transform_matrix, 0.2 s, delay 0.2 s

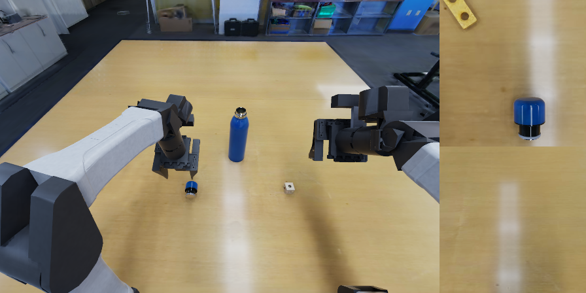R 330 -252 213, 71 1 -71, -1 -100 -2, 74. L 320 160 134, 28 0 -96, -2 -100 0, 73. Camera -14 43 617, 69 -1 -73, -1 -100 1
right matrix: 0.708 -0.009 0.707 0.330 -0.021 -1.000 0.008 -0.252 0.706 -0.021 -0.708 0.213; gripper: 0.074
left matrix: 0.959 -0.025 0.281 0.320 -0.025 -1.000 -0.003 0.160 0.281 -0.004 -0.960 0.134; gripper: 0.073

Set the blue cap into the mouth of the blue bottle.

left matrix: 0.984 -0.010 0.175 0.314 -0.011 -1.000 0.006 0.146 0.175 -0.008 -0.984 0.110
